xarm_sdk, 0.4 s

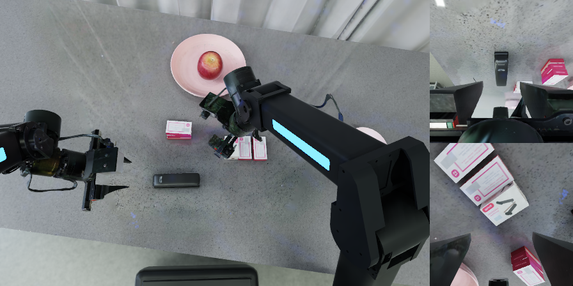R 399 -67 73, 12 18 -98, -80 59 1, 77. L 285 178 102, 2 -70 -72, 100 3 0, 56. Camera 150 7 715, 33 -6 -94, 0 -100 6
right.set_servo_cartesian([398.9, -66.9, 73.0, 179.5, 12.4, -126.5])
right.set_gripper_position(766)
left.set_servo_cartesian([284.9, 177.9, 102.3, 179.9, 44.1, 91.4])
left.set_gripper_position(561)

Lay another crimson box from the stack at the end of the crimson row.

right.set_servo_cartesian([408.5, -22.0, 77.5, 180.1, 11.8, -147.2])
right.set_gripper_position(783)
left.set_servo_cartesian([285.1, 177.9, 102.3, 179.8, 44.2, 91.4])
left.set_gripper_position(563)
